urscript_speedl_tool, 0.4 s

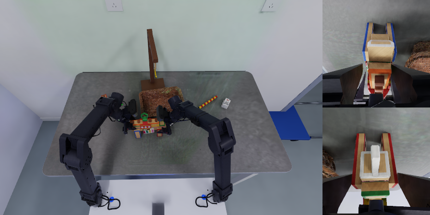R -14 874 452, -69 72 -10, 10 -4 -99, 77. L -141 828 439, 52 85 2, -9 3 100, 45. Camera 955, 1 83 56, 100 -1 0

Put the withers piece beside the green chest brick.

speedl(in_tool([0.000, 0.001, -0.107, -0.01, 0.00, 0.00]), a=5) # right
rq_move(29) # right
speedl(in_tool([0.044, 0.025, -0.113, -0.11, -0.04, -0.16]), a=5) # left
rq_move(120) # left
